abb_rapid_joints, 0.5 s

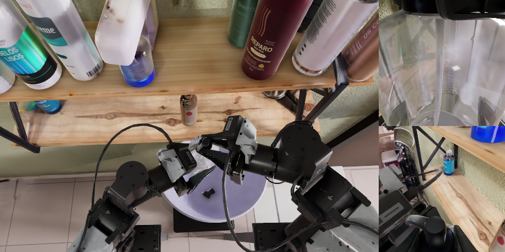R joints 37 44 36 -8 -31 -6, 181 14 267, 35 91 -24, 93 -37 -4, 28. L joints -35 34 9 15 27 4, 180 15 181, 47 -87 -16, -88 -48 1, 63. Camera 12 50 783, 38 -1 -93, -2 -100 0
T_ROB_R: MoveAbsJ [37.0,43.9,35.7,-7.9,-30.8,-6.2], vmax, fine, tool0;
T_ROB_R: g_MoveTo 28.1;
T_ROB_L: MoveAbsJ [-34.6,33.9,9.2,14.6,26.6,3.7], vmax, fine, tool0;
T_ROB_L: g_MoveTo 62.6;

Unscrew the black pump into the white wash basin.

T_ROB_R: MoveAbsJ [26.0,58.9,45.4,-17.2,-64.3,-27.4], vmax, fine, tool0;
T_ROB_R: g_MoveTo 0.0;
T_ROB_L: MoveAbsJ [-17.5,48.1,14.8,14.9,64.1,16.5], vmax, fine, tool0;
T_ROB_L: g_MoveTo 21.7;
